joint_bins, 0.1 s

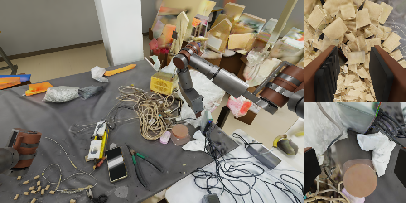R joints -14 84 37 -54 38 120 119, 669 -213 194, 8 -37 -93, -97 -23 1, 72. L joints -133 -78 7 -104 46 115 106, 344 741 45, 0 0 -100, -26 -96 0, 28. Torso joints 503. Base. Camera 152 0 691, 76 -1 -65, -2 -100 -1

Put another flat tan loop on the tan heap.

128 128 128 128 128 128 128 254 128 128 128 128 128 128 128 116 128 128 128 128
